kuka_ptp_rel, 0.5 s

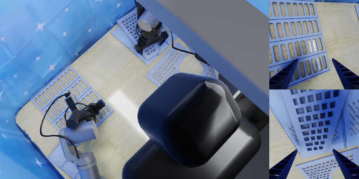R joints -46 -43 30 -63 -56 86 -59, 406 -328 36, 0 1 -100, -29 -96 -1, 103. L joints -14 18 -17 -111 25 78 70, 387 89 69, 43 -34 -84, -21 -94 27, 102. Camera 89 97 1156, 19 -19 -96, -70 -71 0

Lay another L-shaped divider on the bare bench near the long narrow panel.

R: GRIP(103.4)
L: PTP_REL {A1 13.77, A2 -9.40, A3 14.43, A4 -5.48, A5 -9.12, A6 -19.42, A7 23.21}
L: GRIP(103.4)
